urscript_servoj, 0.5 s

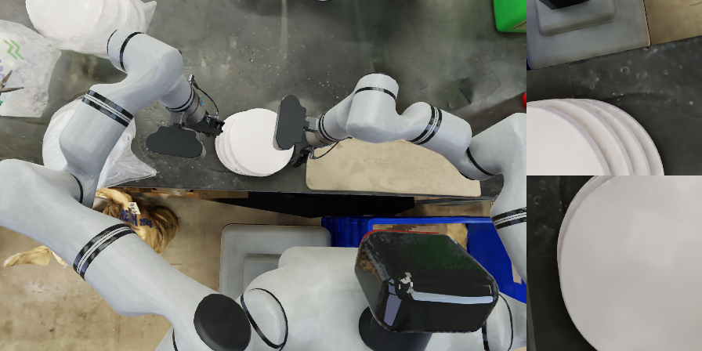R joints 84 108 -122 -69 -110 -90 172, 307 54 17, 2 14 -99, 99 -15 0, 62. L joints -42 -66 114 80 90 88 -18, 332 262 28, -3 -20 -98, 15 97 -20, 9. Camera 140 203 723, 13 -10 -99, 3 -99 10
servoj([1.4697, 1.8882, -2.1240, -1.2044, -1.9213, -1.5626, 3.0047]) # right
rq_move(0) # right
servoj([-0.7279, -1.1475, 1.9918, 1.3993, 1.5697, 1.5403, -0.3199]) # left
rq_move(216) # left

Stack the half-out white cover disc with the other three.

servoj([1.4913, 1.8902, -2.1267, -1.1867, -1.9118, -1.5833, 2.9997]) # right
servoj([-0.6786, -1.1104, 1.8830, 1.1858, 1.3905, 1.6130, -0.0787]) # left
rq_move(116) # left
